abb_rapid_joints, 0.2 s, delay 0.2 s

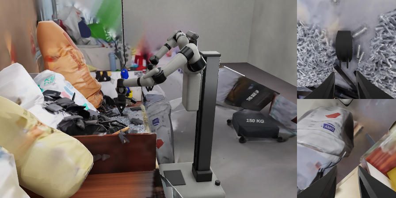R joints -70 92 -93 -121 -28 -13 -51, 249 -311 102, -1 0 -100, 78 62 -1, 29. L joints -54 9 -57 -58 -62 -54 -51, 495 -22 47, 6 -14 -99, 11 98 -13, 30. Camera 515 1853 816, -11 -93 -34, -99 12 0
T_ROB_R: MoveAbsJ [-70.0,91.9,-93.5,-120.7,-27.9,-12.6,-51.1], vmax, fine, tool0;
T_ROB_R: g_MoveTo 29.5;
T_ROB_L: MoveAbsJ [-53.9,9.4,-57.0,-58.5,-61.8,-54.0,-51.4], vmax, fine, tool0;
T_ROB_L: g_MoveTo 30.1;

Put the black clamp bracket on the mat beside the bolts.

T_ROB_R: g_MoveTo 30.5;
T_ROB_L: MoveAbsJ [-53.5,9.1,-56.5,-58.0,-61.9,-54.1,-51.1], vmax, fine, tool0;
T_ROB_L: g_MoveTo 31.6;
